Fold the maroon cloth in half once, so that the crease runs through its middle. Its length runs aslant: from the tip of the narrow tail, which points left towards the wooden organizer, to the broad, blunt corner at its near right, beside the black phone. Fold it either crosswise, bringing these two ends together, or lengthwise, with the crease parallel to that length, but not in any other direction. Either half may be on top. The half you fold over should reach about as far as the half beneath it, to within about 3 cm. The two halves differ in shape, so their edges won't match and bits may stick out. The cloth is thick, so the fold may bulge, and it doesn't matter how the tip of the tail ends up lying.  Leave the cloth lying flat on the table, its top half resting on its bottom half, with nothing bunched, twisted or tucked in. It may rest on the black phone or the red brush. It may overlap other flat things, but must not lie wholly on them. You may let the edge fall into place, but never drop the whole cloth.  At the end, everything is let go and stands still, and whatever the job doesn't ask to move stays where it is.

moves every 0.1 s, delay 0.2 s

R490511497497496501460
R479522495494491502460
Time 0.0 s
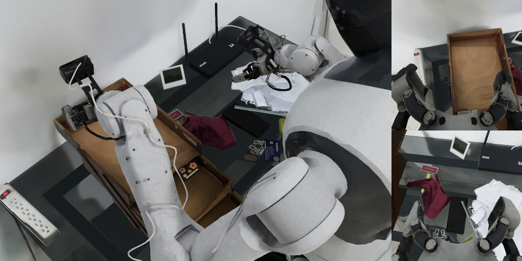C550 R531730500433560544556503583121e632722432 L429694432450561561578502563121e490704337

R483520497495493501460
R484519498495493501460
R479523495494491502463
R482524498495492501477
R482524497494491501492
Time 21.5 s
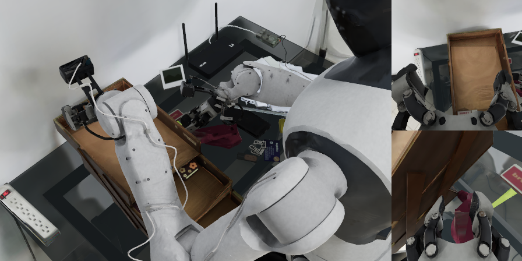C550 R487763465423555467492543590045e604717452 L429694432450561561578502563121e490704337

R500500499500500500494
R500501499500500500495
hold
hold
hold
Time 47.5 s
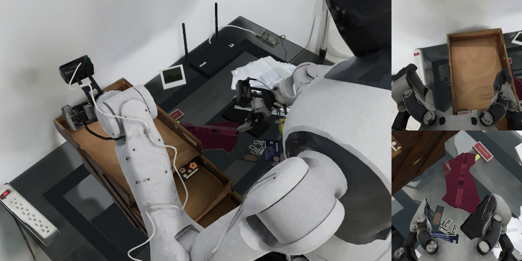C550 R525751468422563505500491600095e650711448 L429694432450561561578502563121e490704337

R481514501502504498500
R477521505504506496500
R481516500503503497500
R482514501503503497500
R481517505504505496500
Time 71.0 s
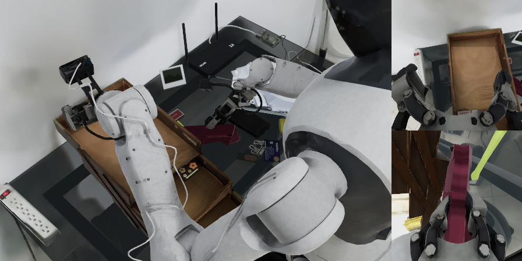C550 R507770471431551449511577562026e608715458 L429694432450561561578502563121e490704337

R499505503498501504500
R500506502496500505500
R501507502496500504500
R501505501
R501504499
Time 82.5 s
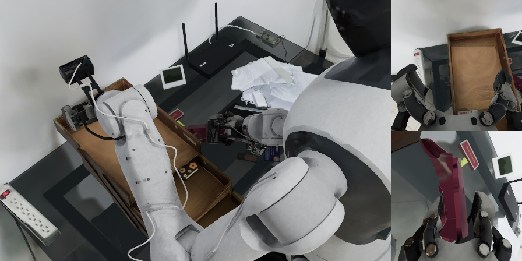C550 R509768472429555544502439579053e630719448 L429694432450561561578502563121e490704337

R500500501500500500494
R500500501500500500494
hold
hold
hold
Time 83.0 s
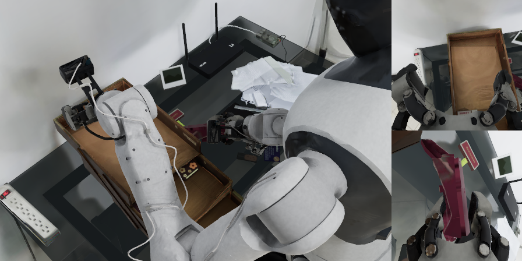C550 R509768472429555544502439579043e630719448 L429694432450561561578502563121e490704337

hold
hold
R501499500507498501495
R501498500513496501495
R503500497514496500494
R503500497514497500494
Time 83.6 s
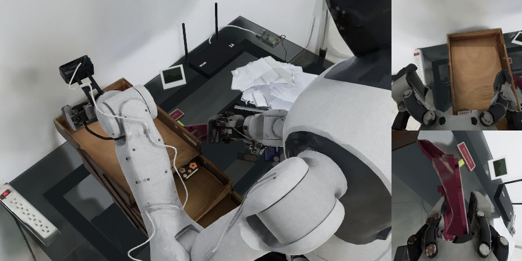C550 R509767473427550547500432573038e631718448 L429694432450561561578502563121e490704337

R502503495508498500494
R502507493501499500494
R501504495500500500494
R500502497500500500494
R500500498500500500494
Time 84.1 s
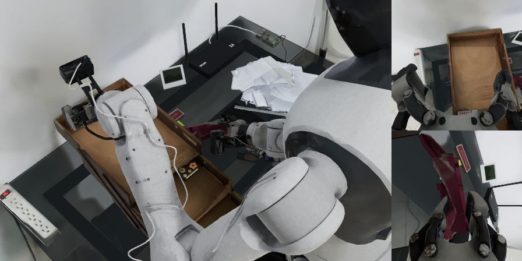C550 R510768472426544551499423564029e631718448 L429694432450561561578502563121e490704337

R500500499500500500494
R500500499500500500494
R500500499500500500494
hold
hold
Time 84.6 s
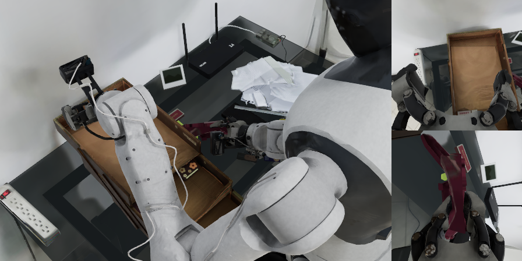C550 R510768472426544551499423564019e631718448 L429694432450561561578502563121e490704337

hold
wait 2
R500500499499500500495
R500499499499499500495
R500496501497499500492
R500493504496500500495
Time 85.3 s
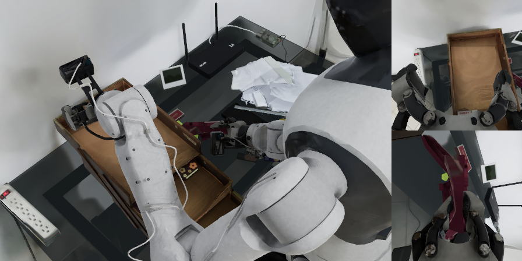C550 R510768471426544550498424564017e632718448 L429694432450561561578502563121e490704337

R500484506491500500495
R500477506487500500506
R499481507493500501500
R499491504
hold
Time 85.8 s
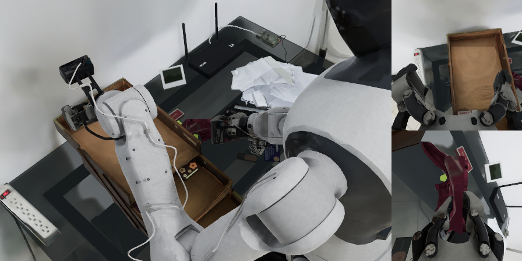C550 R510762472426551543498433575016e634717450 L429694432450561561578502563121e490704337

hold
hold
hold
hold
hold
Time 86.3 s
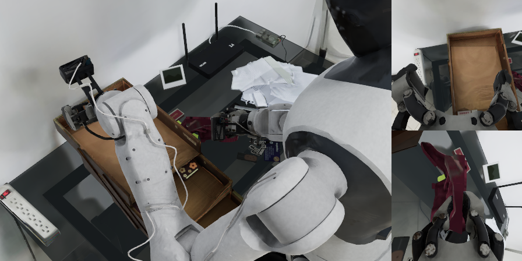C550 R510761473425551543498434575016e634716451 L429694432450561561578502563121e490704337

hold
hold
hold
hold
R499491498498501500500
R499483495496501499500
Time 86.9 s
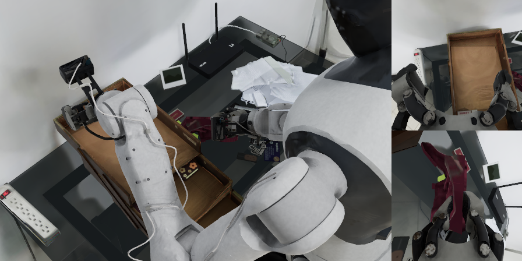C550 R510761473425551543498434575016e634716451 L429694432450561561578502563121e490704337

R498479494496500500500
R498481494496500500500
R500486495496500500500
R499488495
R500494498
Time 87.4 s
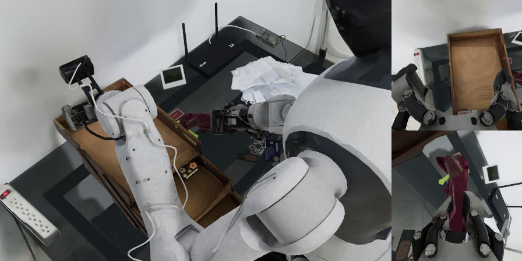C550 R510754470426554539497439579016e634716452 L429694432450561561578502563121e490704337

hold
hold
hold
hold
hold
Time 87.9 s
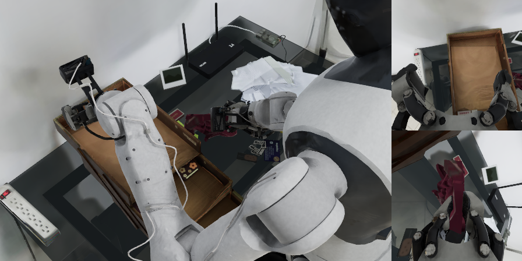C550 R510752469426555539498440580016e634716452 L429694432450561561578502563121e490704337

hold
hold
hold
hold
hold
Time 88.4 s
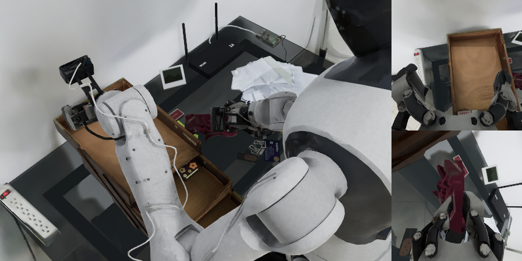C550 R510752469426555539498440580016e634716452 L429694432450561561578502563121e490704337

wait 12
R500502506
R499503511499501500500
R498505517
R497506517
R499505513
R499504511
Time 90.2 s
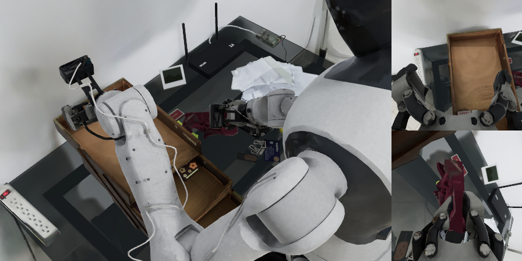C550 R509753473426555539498441581016e633716453 L429694432450561561578502563121e490704337

R499505509
R499505510
R500504508
R500504508
R499505507
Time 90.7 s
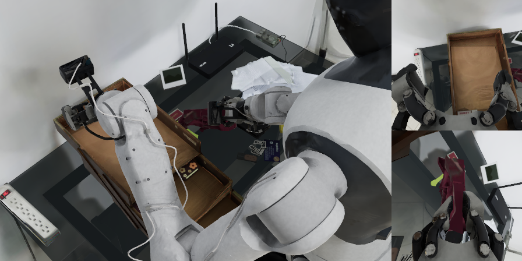C550 R508755478426555539498441581016e632716454 L429694432450561561578502563121e490704337

R499506507
R500503504
R500501502
hold
hold
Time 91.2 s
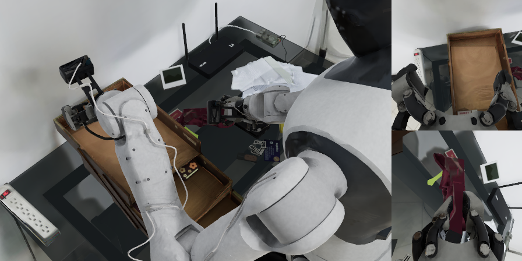C550 R508757480426555539498441580016e632715455 L429694432450561561578502563121e490704337

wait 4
R510489498499503504500
R520478495497507508500
R526481494498509508500
R527488496499511507500
R524498500500511504500
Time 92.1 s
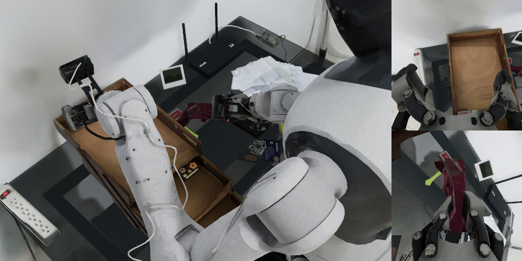C550 R513750480425549545511443581016e638715452 L429694432450561561578502563121e490704337

R521503503500509502500
R516506510499507501500
R511506514499505500500
R507504511500503500500
R505503509
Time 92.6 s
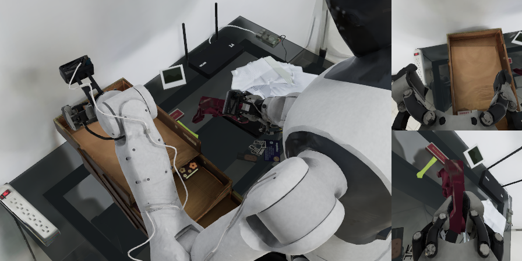C550 R522750482430545555525444579016e644714448 L429694432450561561578502563121e490704337

R505504509
R505504510
R504504508
R502502505
R502503505
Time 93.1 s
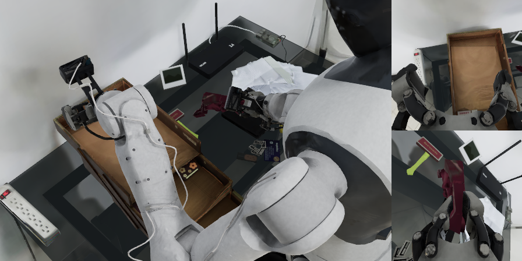C550 R524751487430545556527444578016e645713449 L429694432450561561578502563121e490704337

R502503505
R502503507
R501503506
R501502504
R501501502
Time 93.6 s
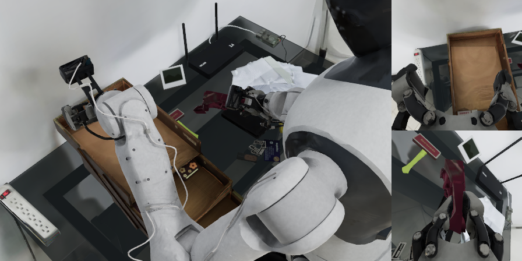C550 R525752490431545556527444578016e646712450 L429694432450561561578502563121e490704337

hold
hold
hold
hold
R499494495497500500500
R497489491494500501500
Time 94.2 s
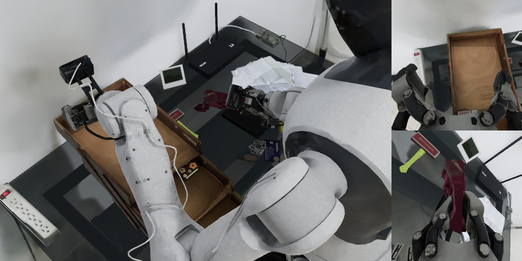C550 R525752491431545556527444578016e646712451 L429694432450561561578502563121e490704337

R493484485489499503500
R491485480484498504500
R489488479484498505500
R490493482486498504500
R492497484488498503500
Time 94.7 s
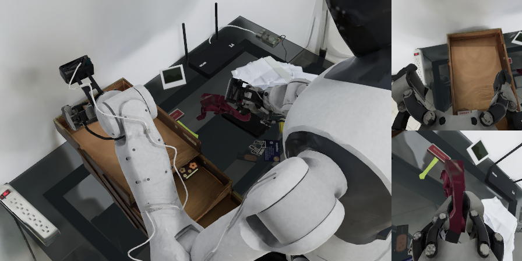C550 R521747482427553544527463589016e645713450 L429694432450561561578502563121e490704337

R494498488490499502500
R495500490492499502500
R496500492493499502500
R496501493494500502500
R498502495495500501500
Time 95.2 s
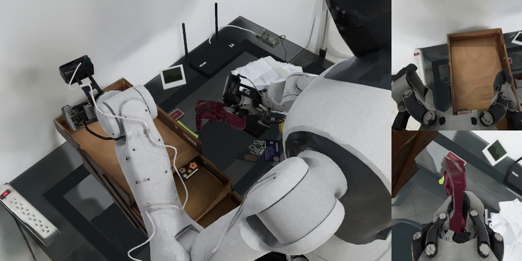C550 R518747476424556532525481595016e644714449 L429694432450561561578502563121e490704337

R498504494496499501500
R498505495497500501500
R499506495497500500500
R500504497
R500502498
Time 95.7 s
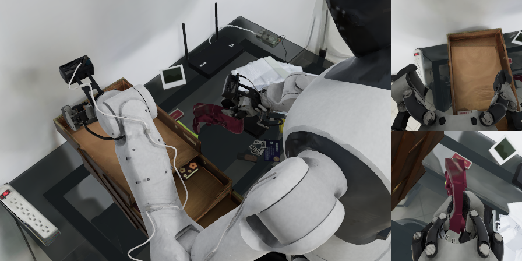C550 R517748474423557528525487596016e643714448 L429694432450561561578502563121e490704337

hold
hold
hold
hold
hold
